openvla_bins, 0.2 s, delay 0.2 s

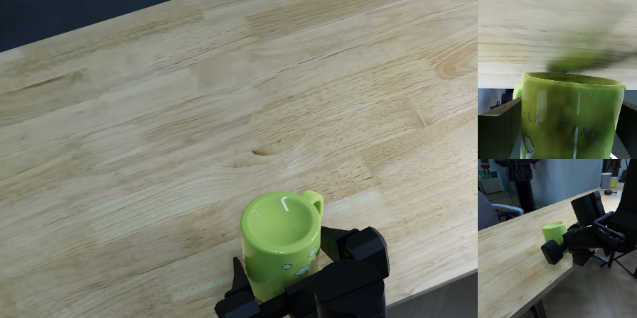R 40 100 713, -39 -48 79, -89 41 -19, 85. Camera 721, 0 -45 -89

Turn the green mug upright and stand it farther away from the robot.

132 134 126 128 128 128 255
